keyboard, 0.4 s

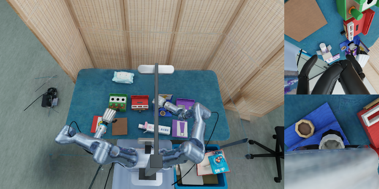R 141 1296 584, 0 100 0, -85 0 53, 49, tips -10 92 122, -25 130 144, -25 80 84, -39 82 69, -57 80 62. L -186 1196 448, 68 72 14, 27 -42 87, 61, tips 32 85 126, 57 134 144, 46 80 85, 53 84 62, 67 80 48. Camera 1366, 0 88 47, 100 0 0

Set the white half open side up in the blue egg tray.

R> f3 s1 x11 L> a2 f1 j1 z6
